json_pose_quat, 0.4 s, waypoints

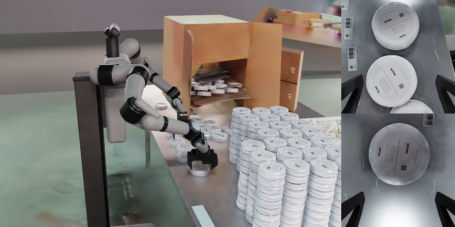R 362 -262 55, 4 37 -93, 99 -15 -1, 89. L 329 34 81, -6 -56 -83, -99 10 1, 89. Camera -7 -1744 876, 14 93 -34, 99 -15 0
{"right": {"position": [0.362, -0.262, 0.055], "rotation": [0.130, -0.744, -0.640, -0.141], "gripper": 0.089}, "left": {"position": [0.329, 0.034, 0.081], "rotation": [0.221, 0.642, -0.708, 0.195], "gripper": 0.089}}

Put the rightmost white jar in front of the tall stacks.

{"right": {"position": [0.367, -0.242, 0.022], "rotation": [0.129, -0.739, -0.646, -0.141], "gripper": 0.090}}
